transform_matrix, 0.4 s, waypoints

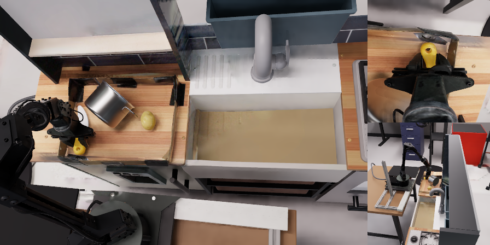R 188 153 16, -10 11 -99, -12 99 13, 24. Camera 10 -251 700, 31 23 -92, 11 -97 -20
matrix: -0.988 -0.117 -0.098 0.188 -0.128 0.985 0.114 0.153 0.083 0.125 -0.989 0.016; gripper: 0.024

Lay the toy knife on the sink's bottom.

matrix: -0.988 -0.114 -0.100 0.187 -0.126 0.985 0.117 0.154 0.086 0.129 -0.988 0.069; gripper: 0.000
